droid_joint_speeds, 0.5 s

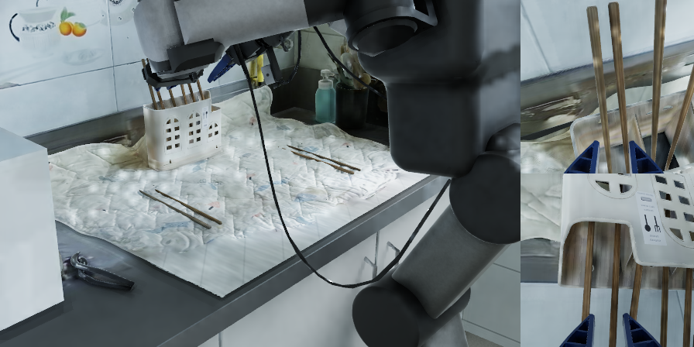R joints -46 -20 18 -95 -23 72 107, 581 -55 195, 66 29 -69, -35 94 6, 19. L joints -66 54 -63 -97 33 47 32, 585 91 194, 74 -29 -60, -33 -94 5, 20. Camera -484 978 547, 62 -69 -37, -75 -67 0

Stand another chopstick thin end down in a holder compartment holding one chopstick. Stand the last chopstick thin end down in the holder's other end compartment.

[0.39, -0.13, 0.00, -0.86, 0.04, 0.41, 0.18, 0.62, 0.29, 0.48, 0.15, -0.80, -0.13, 0.21, -0.24, 0.62]
